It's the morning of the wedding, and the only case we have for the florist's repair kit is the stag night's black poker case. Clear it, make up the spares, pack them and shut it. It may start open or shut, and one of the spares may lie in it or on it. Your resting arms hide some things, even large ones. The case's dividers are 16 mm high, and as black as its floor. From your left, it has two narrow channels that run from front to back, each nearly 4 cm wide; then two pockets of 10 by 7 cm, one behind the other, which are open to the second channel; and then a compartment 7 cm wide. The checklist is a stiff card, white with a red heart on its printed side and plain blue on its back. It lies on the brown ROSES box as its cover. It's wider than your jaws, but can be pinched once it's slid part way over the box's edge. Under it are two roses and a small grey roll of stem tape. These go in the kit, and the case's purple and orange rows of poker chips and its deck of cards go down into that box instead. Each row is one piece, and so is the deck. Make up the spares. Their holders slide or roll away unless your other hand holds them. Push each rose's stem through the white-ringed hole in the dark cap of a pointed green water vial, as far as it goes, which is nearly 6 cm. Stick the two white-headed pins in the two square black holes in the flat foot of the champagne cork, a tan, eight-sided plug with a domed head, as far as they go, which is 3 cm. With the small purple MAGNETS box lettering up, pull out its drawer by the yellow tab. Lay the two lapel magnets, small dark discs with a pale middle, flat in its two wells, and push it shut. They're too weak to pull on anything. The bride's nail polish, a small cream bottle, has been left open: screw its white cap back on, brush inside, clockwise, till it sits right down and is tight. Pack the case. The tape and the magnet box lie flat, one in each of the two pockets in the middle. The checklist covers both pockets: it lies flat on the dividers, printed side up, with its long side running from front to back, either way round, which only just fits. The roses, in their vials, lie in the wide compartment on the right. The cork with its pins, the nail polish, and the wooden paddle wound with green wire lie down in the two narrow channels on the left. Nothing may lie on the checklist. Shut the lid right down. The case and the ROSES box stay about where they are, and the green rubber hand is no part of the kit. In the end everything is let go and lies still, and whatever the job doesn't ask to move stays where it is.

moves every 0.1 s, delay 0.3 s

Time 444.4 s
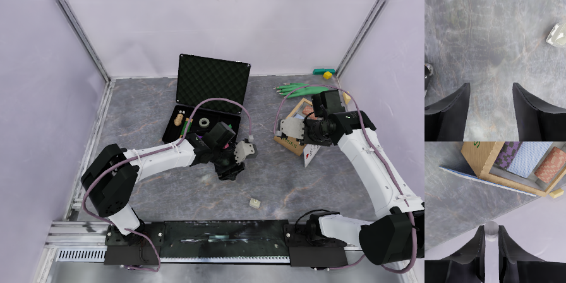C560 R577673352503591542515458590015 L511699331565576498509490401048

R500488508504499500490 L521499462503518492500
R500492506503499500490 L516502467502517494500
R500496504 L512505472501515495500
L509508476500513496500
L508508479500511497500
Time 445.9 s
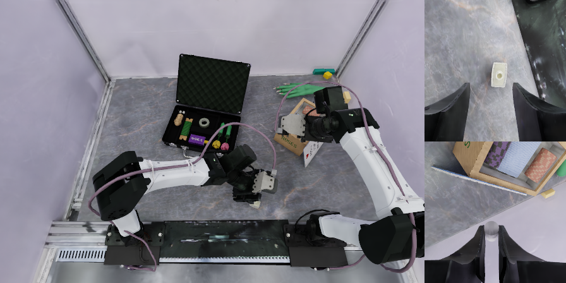C560 R576669354502589545513455588015 L527698311571567478472498404048

L501501491499504498500
L501501491499504498500
L500501492499503499500
L498503494
L497504497
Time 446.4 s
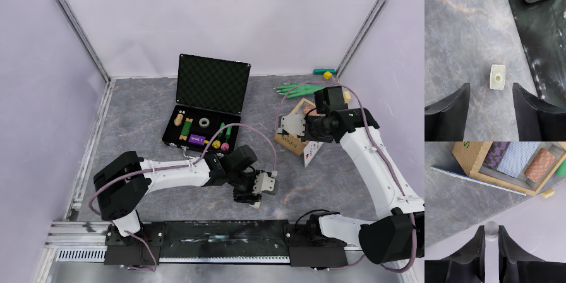C560 R576669355502589545513455588015 L527698310571566476470498405048

L496504498
L496503499
L497502500
hold
hold
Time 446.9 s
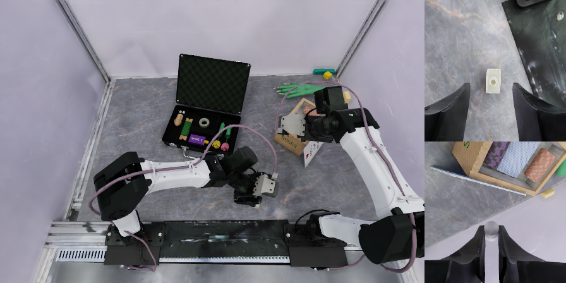C560 R576669355502589545513455588015 L527698308571565474468498405048

hold
L500504500
L501510500500501500500
L502517499500503500500
L504522499500504500500
L504524499500504500500
L503518499500503500500
L503513500
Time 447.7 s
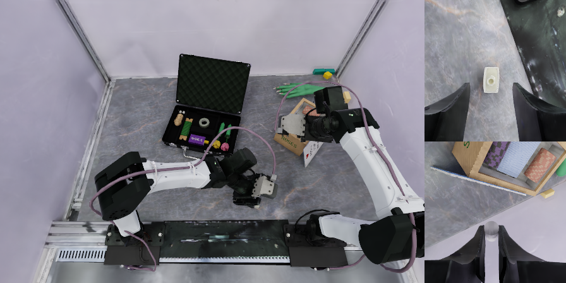C560 R576669355502589545513455588015 L527702308570566473466497406048

L504509501
L504510501501502498500
L503512500
L502512500
L502511500
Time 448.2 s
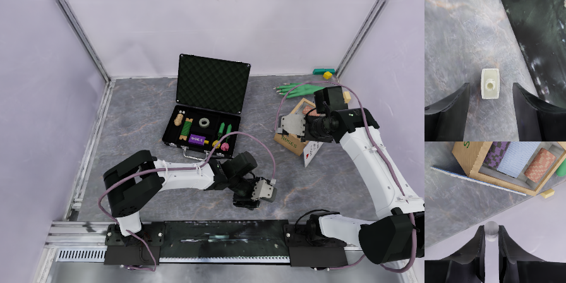C560 R576669355502589545513455588015 L528707308570566472464498407048

L502510500
L502508500
L502505500
L502503500
L502502500
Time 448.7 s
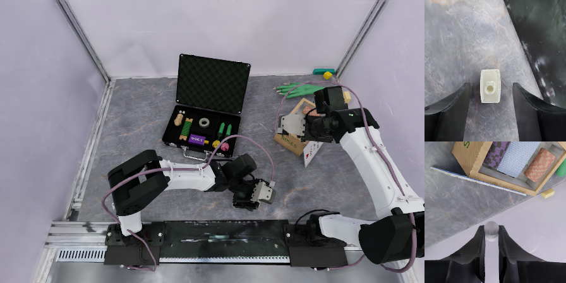C560 R576669355502589545513455588015 L528711307569566471463498407048

L501503500
L501503500
L501503500
hold
hold
hold
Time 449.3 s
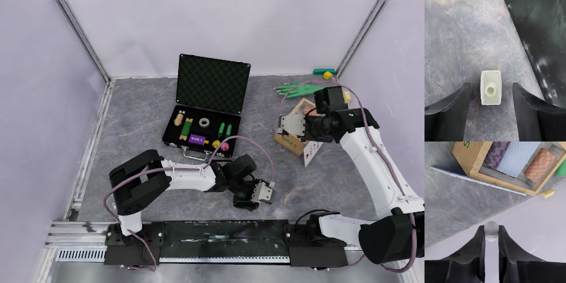C560 R576669355502589545513455588015 L528711307570566471463498407048

hold
hold
R504500497501504502490 L500499501500500500460
R508500494502507504490 L500499500500500500460
R511499492502510505490 L500499501500500500464
R512499489503512507490 L500499501500500500480
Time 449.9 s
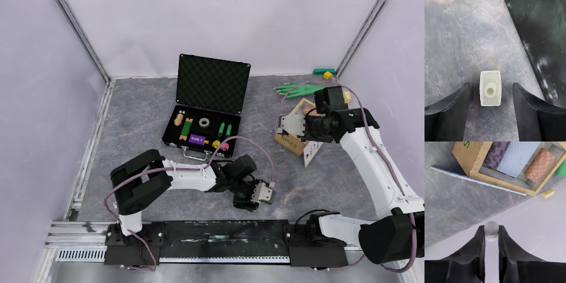C560 R576669355502589545513455588015 L528712307569566471463498407037

R507500490502509506490 L500494501500500500480
R503502491501507505490 L500488500500500500480
R499504494500504503490 L500476503500497500490
R499505494500503503490 L500464505500495500490
R499505494500502502490 L500463513500487500490
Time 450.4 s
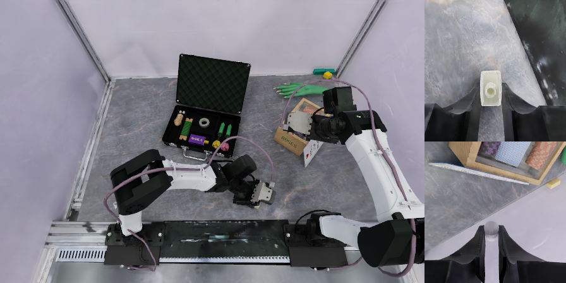C560 R581668353503588548523453585015 L528712307569566471463498407021

R499504495500502502490 L502464521501480499490
R499502496 L502472529502473498490
R499500498 L501481533501469499490
L500487535502467499490
L498490536502465499490
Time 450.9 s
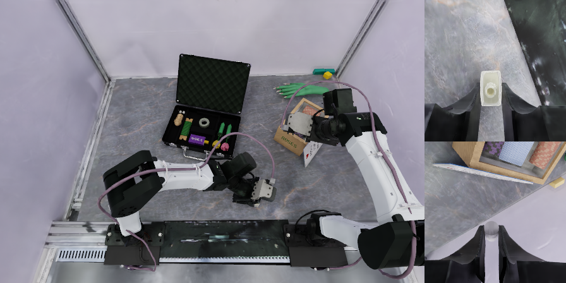C560 R580669352503588547525454585015 L527706309571567476471497404021

L498489538502464498490
L498486539503463496490
L499484540503463495490
L499483540504463495490
L499483540504463495490
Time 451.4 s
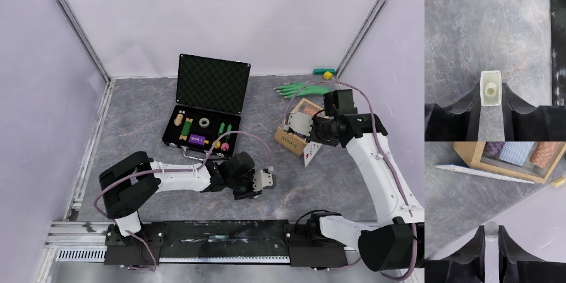C560 R580669352503588548526454585015 L526707317572570500504497400021

L499484539504463495490
L498484540504463495490
L499485540504463495490
L500486541504463495490
L502486541504463495490
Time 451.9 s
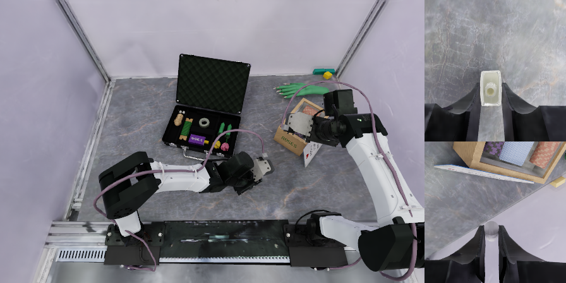C560 R580669352503588548526453585015 L524707327566570527538499408021

L502486540504463496490
L500487539504463497490
L496488538504463498490
L494490537504463498490
L491491536504463499490
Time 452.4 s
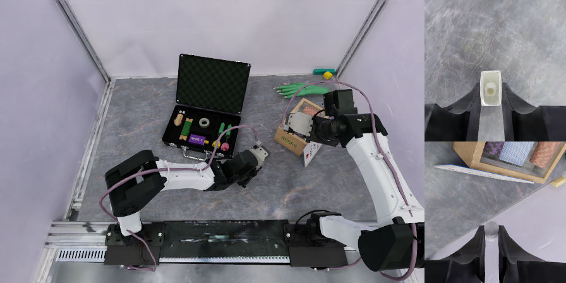C560 R580669352503588548526453585015 L524707338554568549568499427021

L490491536504462499490
L489493535504463500490
L488495533504465500490
L486495526504472500490
L486498519505479501490
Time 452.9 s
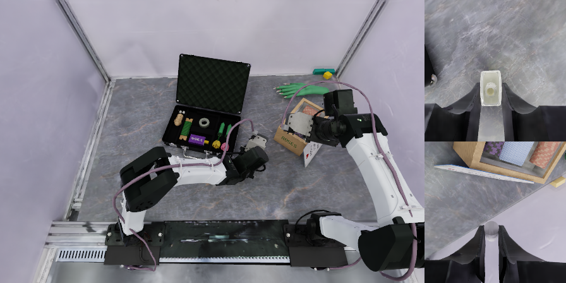C560 R580669352503588548526453585015 L524707347534568565589499454021

L486499516505484501490
L489499516506487500490
L492499516506488500490
L493497516506489500490
L493497516506490500490
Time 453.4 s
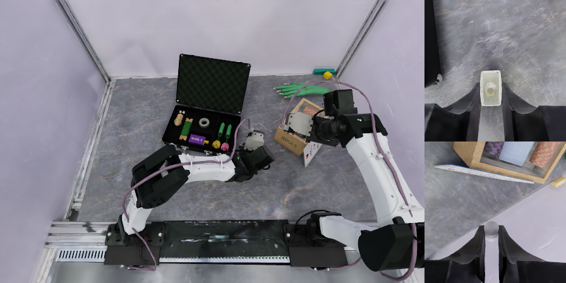C560 R580669352503588548526453585015 L523711349522569569595500470021

L494500515506491500490
L494501514505492500490
L493500513505492500490
L492500511504492501490
L491500510504492502490
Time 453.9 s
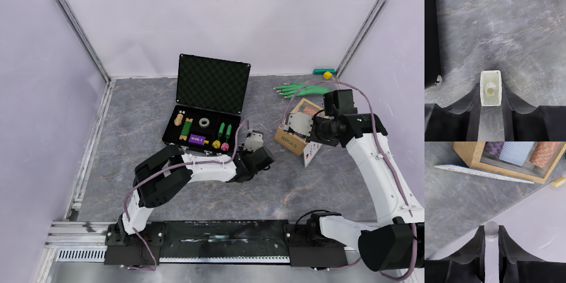C560 R580669352503588548526453585015 L523712351520568571596500473021

L491500510504493502490
L491500511504493502490
L491500509503494502490
L493500507502495502490
L494500505501497502490
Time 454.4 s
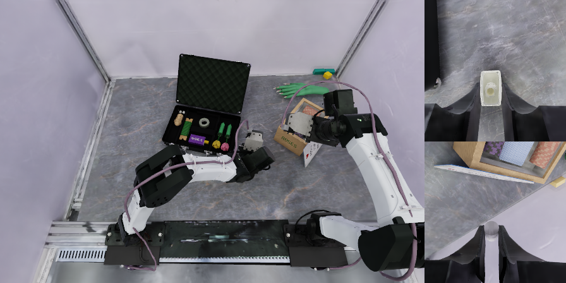C560 R580669352503588548526453585015 L523712352519566572597499475021

L496500502
L497500499
L498500498
L498500498
L499500498
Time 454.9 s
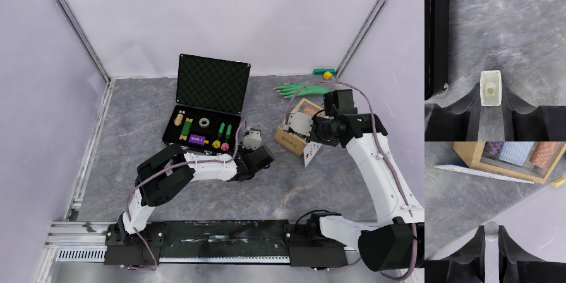C560 R580669352503588548526453585015 L522712354515565575598500479021

L499500498
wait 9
L500500499499500500518
L500500499499500500518
L500500499500500500517
L505497501
L506496503502500496500
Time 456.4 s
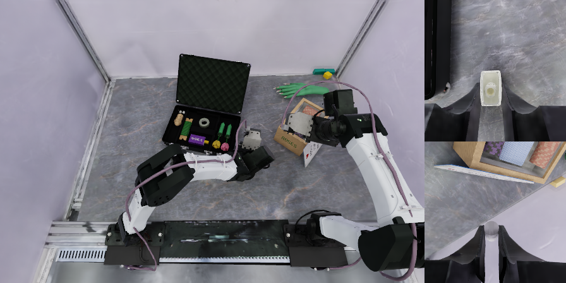C560 R580669352503588548526453585015 L520712353513566574598503479036

L506496503502500496500
L506496502502500497500
L506495502507500495500
L506495501511500494500
L504493502519500493500
L502492500525500494500
L502492500529500494500
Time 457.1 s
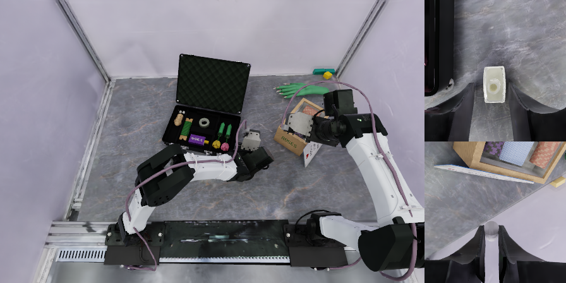C560 R580669352503588548526453585015 L520713353514565575598502480038

L502492500530500494500
L502493500531500494500
L502494501532499493500
L502495502529498493500
L501496501525498494500
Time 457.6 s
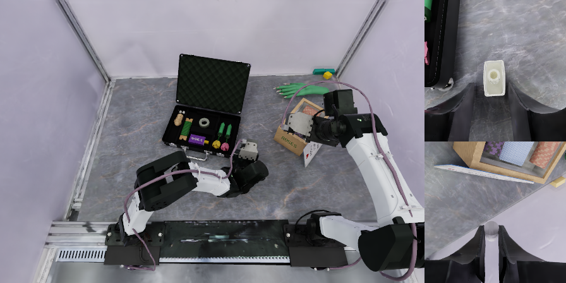C560 R580669352503588548526453585015 L520712352520539590598501478038

L499496501517498497500
L497497500510499499500
L496497499506499500500
L496498498503499500500
L497499498503499499500
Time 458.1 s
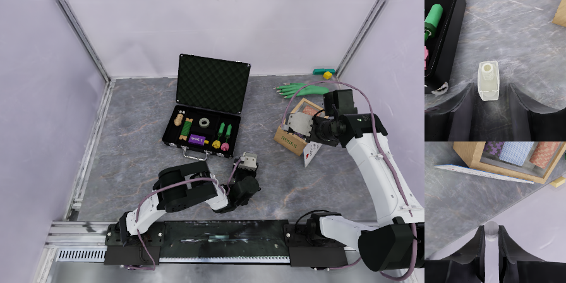C560 R580669352503588548526453585015 L521712353521513597598501478038

L497501498
L498502498
L500501498
hold
hold
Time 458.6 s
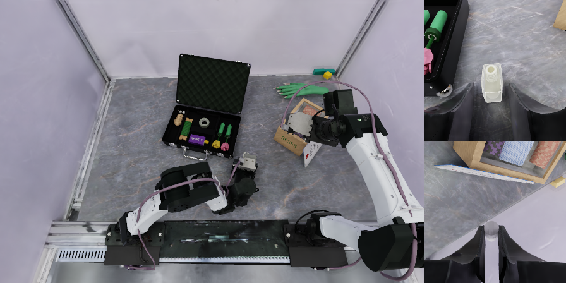C560 R580669352503588548526453585015 L520711353521510597598502479038

hold
hold
hold
R495502500499499504490 L500501500499500500463
R490504500499498508490 L500501500499500500463
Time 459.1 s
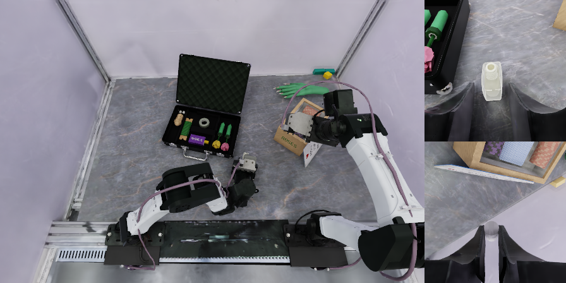C560 R580669352503588548526453585015 L520711352520509597598501479038

R480507500498495515490 L500501500499500500476
R472510500497493522490 L500501500499500501481
R465512500496491526490 L500501500499500501481
R460514500496490529490 L500501500499500501481
R457513500497489530490
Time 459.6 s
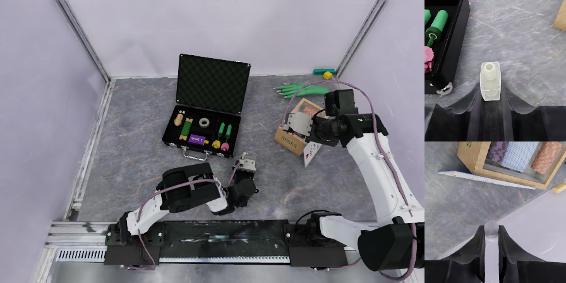C560 R577670352494588547528457586015 L520711352520509597598501479021

R456511500497489531490
R456509501498490532490
R455507502498489532490
R455507502498489533490
R454505502499489533490
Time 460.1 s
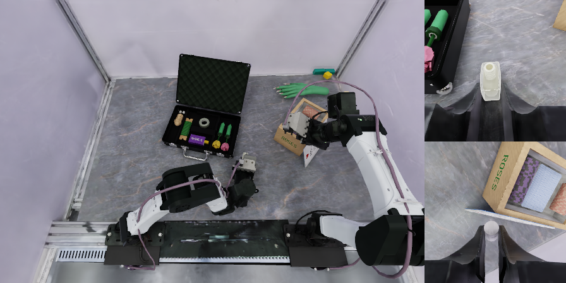C560 R565676351462584540531471591015 L520711352520509598598501480021

R455504501499490533490
R455502501499490533490
R456499501498490534490
R456499501498491534490
R457498500498491534490
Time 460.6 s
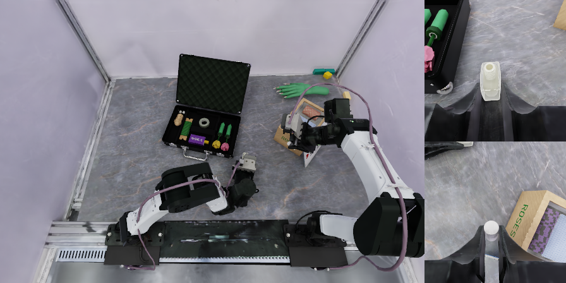C560 R552682351433568531528484595015 L520711352520510597598501480021

R460496500498491533490
R468491502499492527490
R472492501500493523490
R476494499500493519490
R478497497499494517490
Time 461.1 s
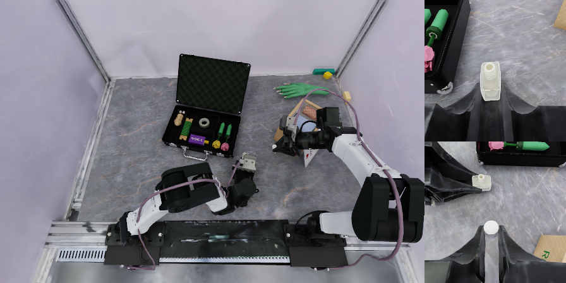C560 R541687352413544523524497597015 L520711352520510597598501480021

R482497497498494515490
R485495497499495512490
R488495497499496509490
R490497496499496508490
R491501495498496507490
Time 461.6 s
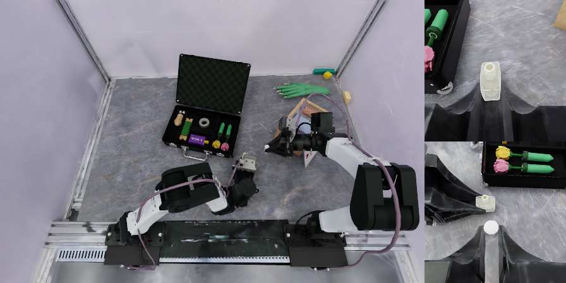C560 R536688352407531521521499598015 L520711352520510597598501480021

R492503494497496506490
R493501494497496505490
R493497494498497505490
R493495493498497505490
R493495493498496505490
